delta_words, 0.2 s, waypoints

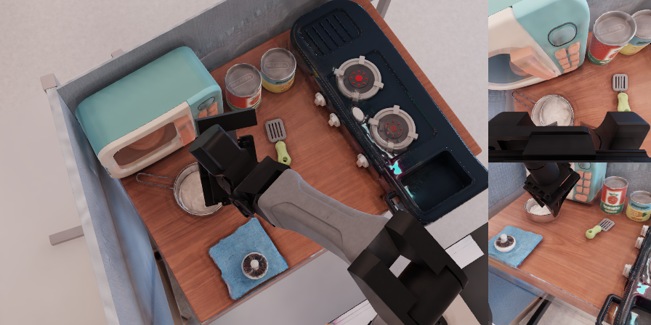R -32 1074 293, -25 86 45, 95 13 27, 46. Camera 1117, 0 95 30, 100 0 0

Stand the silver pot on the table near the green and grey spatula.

R down 15 away 8 tipaway 0 close 1
